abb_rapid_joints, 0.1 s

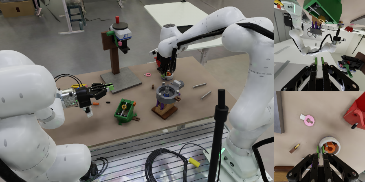R joints 7 17 8 -115 -4 132 -8, 573 -240 35, 0 0 -100, 48 -88 0, 14. L joints -8 -18 9 -163 -92 90 -47, 333 149 221, 6 -100 7, 98 4 -22, 19. Camera -397 231 834, 72 -21 -66, -28 -96 0
T_ROB_R: MoveAbsJ [7.3,17.4,8.4,-114.5,-4.5,131.5,-8.3], vmax, fine, tool0;
T_ROB_R: g_MoveTo 14.3;
T_ROB_L: MoveAbsJ [-7.6,-18.1,8.6,-162.9,-91.7,89.6,-46.9], vmax, fine, tool0;
T_ROB_L: g_MoveTo 18.6;

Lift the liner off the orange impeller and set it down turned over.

T_ROB_R: MoveAbsJ [7.3,17.5,8.4,-114.5,-4.6,131.5,-8.4], vmax, fine, tool0;
T_ROB_R: g_MoveTo 0.0;
